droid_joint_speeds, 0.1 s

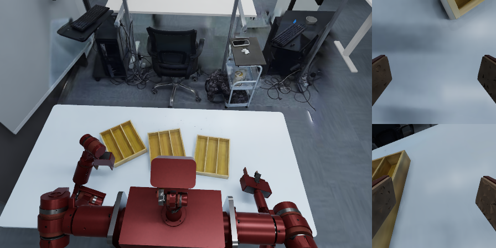R joints 70 -90 -70 -120 38 34 -14, 345 -382 97, 91 0 -41, -13 -95 -29, 62. L joints 46 82 -70 -109 -29 139 -35, 335 410 99, 0 1 -100, 1 -100 -1, 74. Camera -140 -28 1217, 57 1 -82, 4 -100 2

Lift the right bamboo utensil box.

[0.11, -0.13, -0.03, -0.04, -0.10, 0.07, -0.01, 0.17, 0.00, 0.00, 0.00, 0.00, 0.00, 0.00, 0.00, 0.00]
